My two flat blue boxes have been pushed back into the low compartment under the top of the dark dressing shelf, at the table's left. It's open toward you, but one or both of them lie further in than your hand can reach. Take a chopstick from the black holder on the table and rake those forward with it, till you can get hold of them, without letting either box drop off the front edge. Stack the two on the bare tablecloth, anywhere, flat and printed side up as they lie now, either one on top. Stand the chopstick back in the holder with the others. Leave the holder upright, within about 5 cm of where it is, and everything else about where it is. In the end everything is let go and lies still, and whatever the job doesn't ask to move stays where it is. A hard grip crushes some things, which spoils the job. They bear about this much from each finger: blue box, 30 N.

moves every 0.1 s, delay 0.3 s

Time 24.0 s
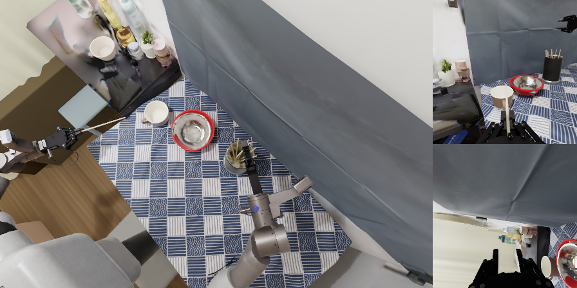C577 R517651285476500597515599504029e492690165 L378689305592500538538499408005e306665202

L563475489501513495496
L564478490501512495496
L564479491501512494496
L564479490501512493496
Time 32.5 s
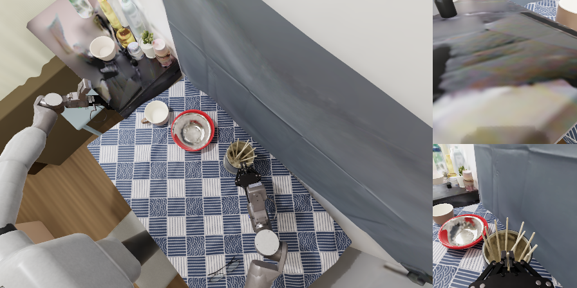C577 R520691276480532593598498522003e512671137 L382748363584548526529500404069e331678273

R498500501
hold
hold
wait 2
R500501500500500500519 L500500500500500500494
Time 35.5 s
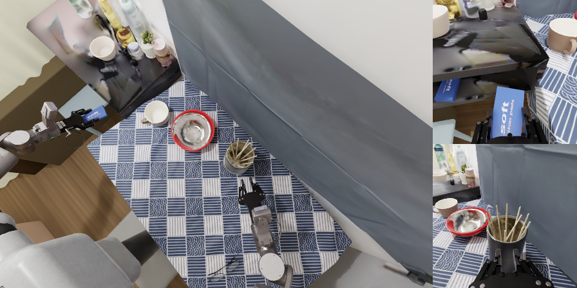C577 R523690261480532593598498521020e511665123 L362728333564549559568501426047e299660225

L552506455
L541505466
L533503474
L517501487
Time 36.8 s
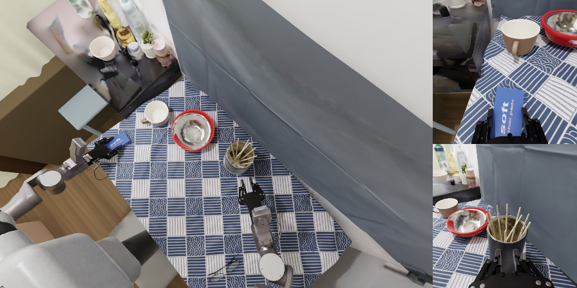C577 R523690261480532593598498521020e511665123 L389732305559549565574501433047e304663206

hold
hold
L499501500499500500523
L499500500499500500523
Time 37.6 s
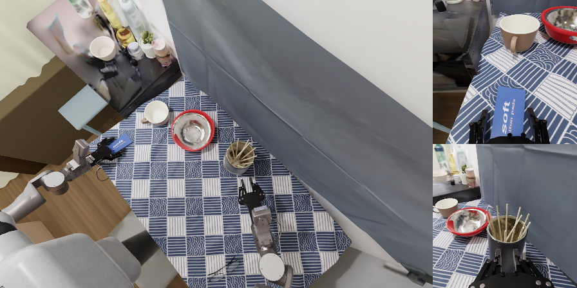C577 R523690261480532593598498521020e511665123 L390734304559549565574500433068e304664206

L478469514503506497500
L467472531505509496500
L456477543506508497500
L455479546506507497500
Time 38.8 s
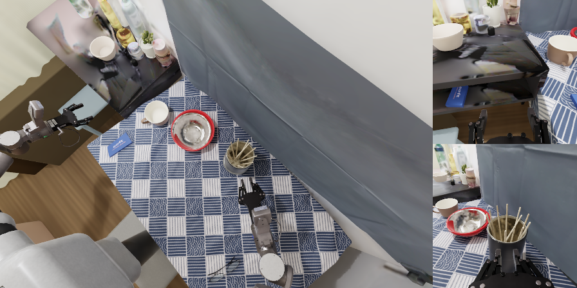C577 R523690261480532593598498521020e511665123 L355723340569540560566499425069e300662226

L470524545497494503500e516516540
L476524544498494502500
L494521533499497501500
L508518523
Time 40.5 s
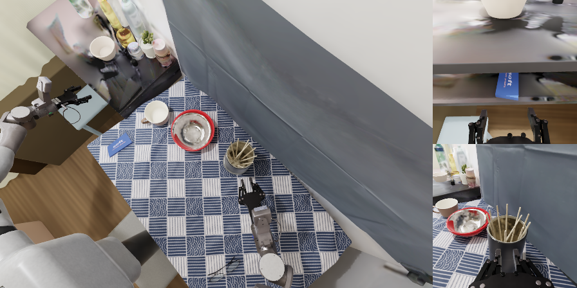C577 R523690261480532593598498521020e511665123 L340742371558549566575500434069e312673255

L521505523
L517507517
L514510511
L513509510
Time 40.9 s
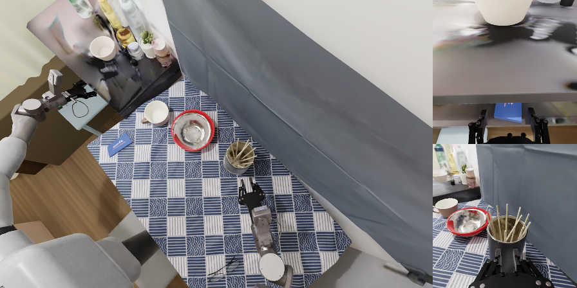C577 R523690261480532593598498521020e511665123 L348744381558549566575500434069e319676263

L508506506
L504502502
L502501500
L502501499
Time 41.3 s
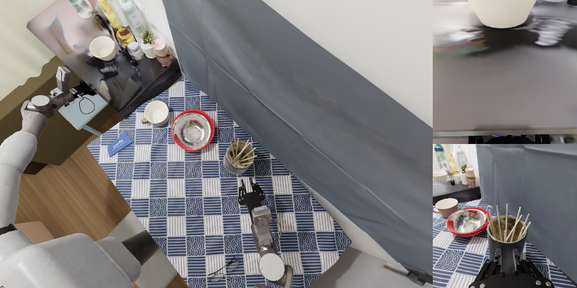C577 R523690261480532593598498521020e511665123 L353747385558549566575500434069e326678268

L502502499
L501502499
hold
hold
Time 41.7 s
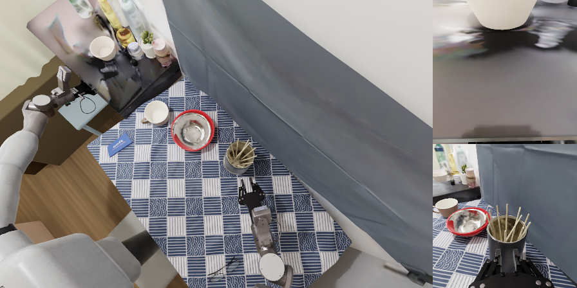C577 R523690261480532593598498521020e511665123 L353747386558548566575500434069e327678269

hold
L500500500500499500494
L500500500500499500494
L501500500500500500488
L500500500500500500488
L500500500500500500488
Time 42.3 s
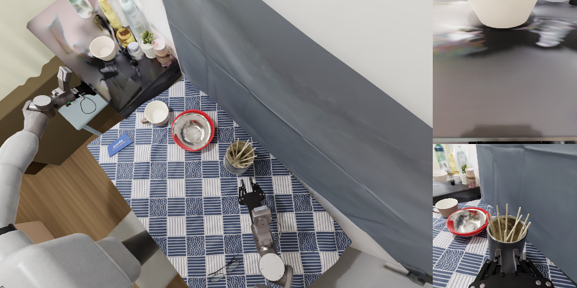C577 R523690261480532593598498521020e511665123 L353747385557549566576500435066e327678269

L500500500500500500488
L500500500500500500488
L500500500500500500488
L500500500500500500488
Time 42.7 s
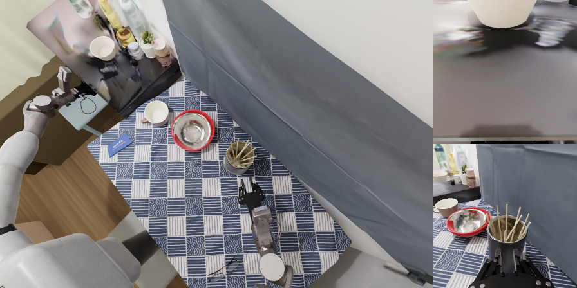C577 R523690261480532593598498521020e511665123 L353747385557549566576500435050e326678269

L500500500500500500494
L500500500500500500494
L493493493500500500494
L485487485500500500504
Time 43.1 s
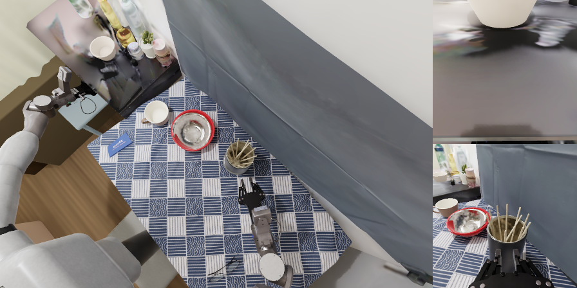C577 R523690261480532593598498521020e511665123 L353747385557549566576500435046e326678268

L474481474
L469478466
L477477455500502502500
L488476447
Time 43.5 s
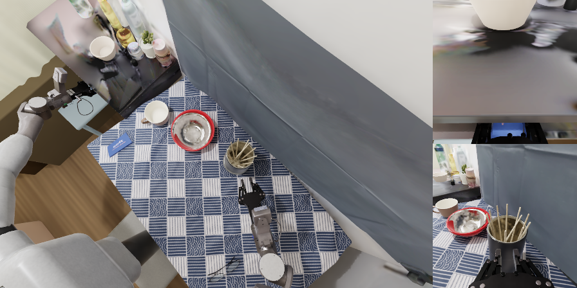C577 R523690261480532593598498521020e511665123 L350744381558548566576499435046e320676263

L505478439
L516480436
L524480436500502500500
L526481437
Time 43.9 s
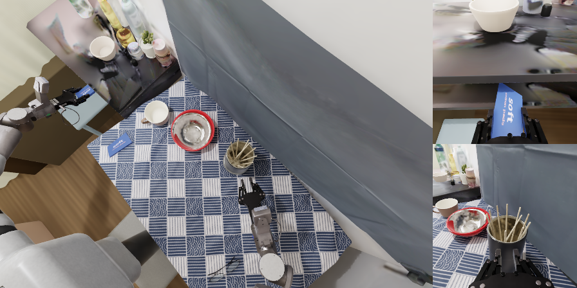C577 R523690261480532593598498521020e511665123 L343734364558548566575500434046e305668245

L532487440e501492445
L539491442e507495449
L542494448
L543499450
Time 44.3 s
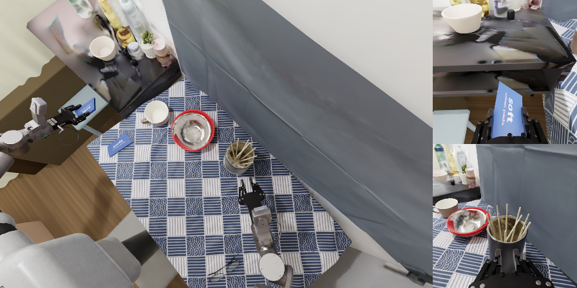C577 R523690261480532593598498521020e511665123 L352727338558548565575501433045e300662221

L535500460
L527500469
L513500484
L505501494e504503494
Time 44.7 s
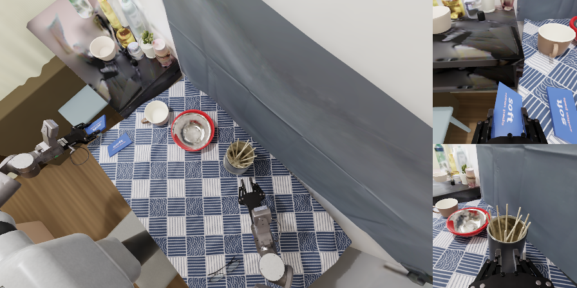C577 R523690261480532593598498521020e511665123 L368725318558548566575501433045e302660205

Le503504497
hold
hold
hold
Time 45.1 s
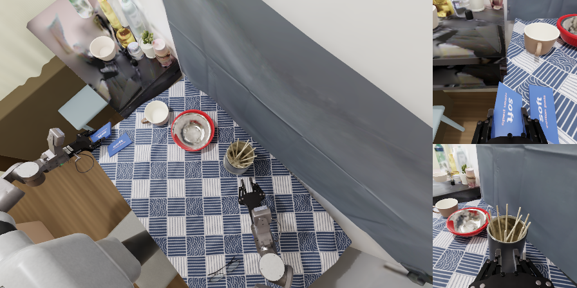C577 R523690261480532593598498521020e511665123 L373725312559548565574500433045e304659201

L510501495500501500500
L520502489
L530503482
L535504479499502499500
L531506482
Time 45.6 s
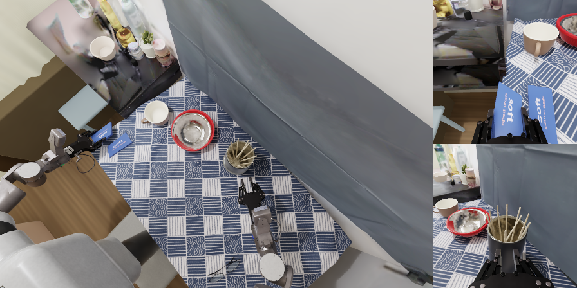C577 R523690261480532593598498521020e511665123 L375725311558548565574501433045e304660200

L524508486
L513511492
L506511497
L500507500
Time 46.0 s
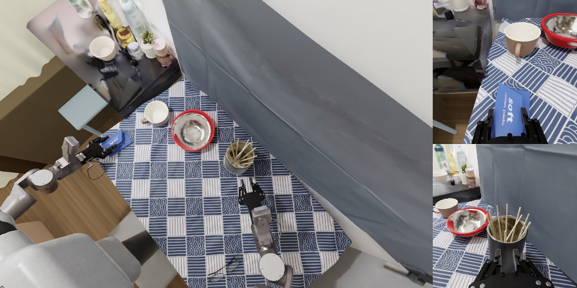C577 R523690261480532593598498521020e511665123 L386728304560549564573500432045e306662199

L500502499
hold
hold
L501500499500500500525
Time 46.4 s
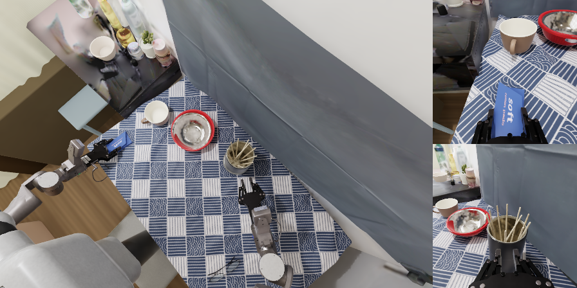C577 R523690261480532593598498521020e511665123 L388731303560549564573500432045e307664199

L501500499500500500525
L501500499500500500517
L500499500
L494484496501500499500
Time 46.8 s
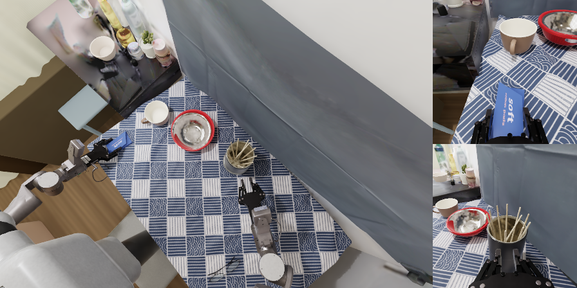C577 R523690261480532593598498521020e511665123 L388731303560549564573500432059e307664199

L487470492503500498500
L479469492506500495500
L473475493508500493500
L479490496504499497500e508491482
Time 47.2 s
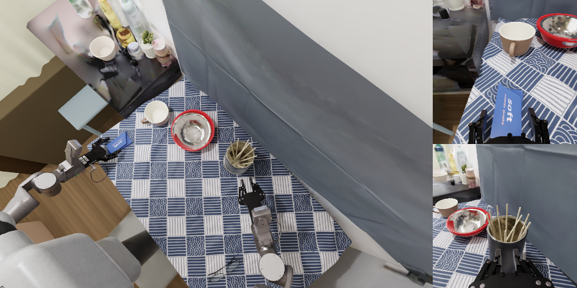C577 R523690261480532593598498521020e511665123 L387726302561547564573499431069e307661197

L490501498e506500490
hold
hold
hold
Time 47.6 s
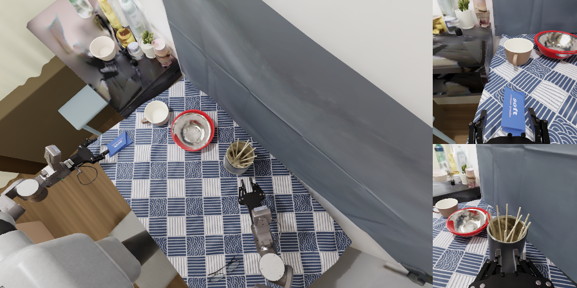C577 R523690261480532593598498521020e511665123 L380718299564538567573499431069e307654190

hold
hold
hold
hold
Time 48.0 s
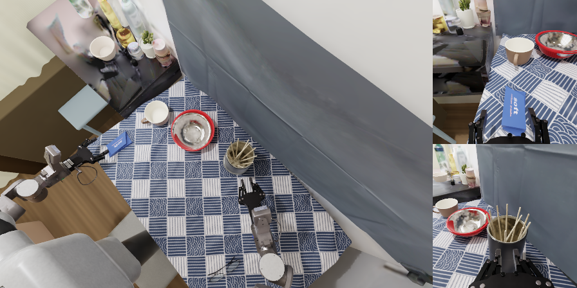C577 R523690261480532593598498521020e511665123 L380718299564538567573500432069e308654189

hold
hold
hold
hold
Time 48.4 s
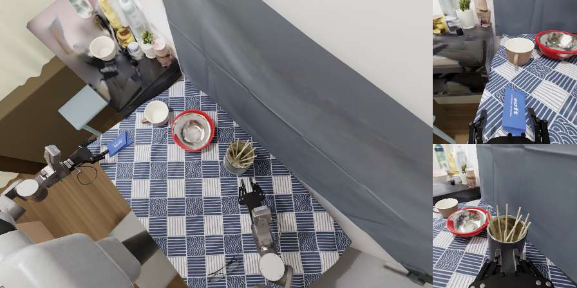C577 R523690261480532593598498521020e511665123 L380718299564538567573500431069e308654189

hold
hold
hold
hold
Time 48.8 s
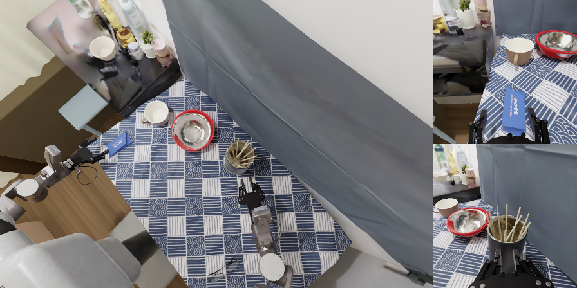C577 R523690261480532593598498521020e511665123 L380718299564538567573500431069e308654189

done
